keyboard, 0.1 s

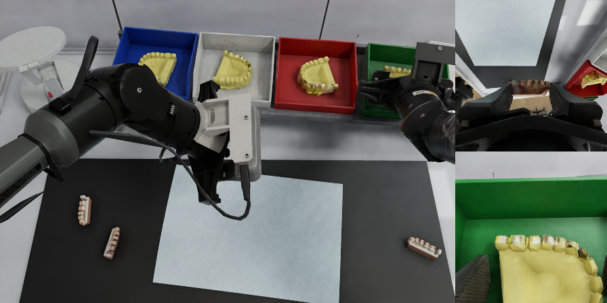R 288 646 487, 15 58 80, 98 1 -19, 70. L 12 579 308, 58 81 10, -1 -11 99, 51. Camera 770, -1 88 48, 100 1 0

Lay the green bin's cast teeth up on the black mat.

R> a1 x3 L> a1 f1 x11
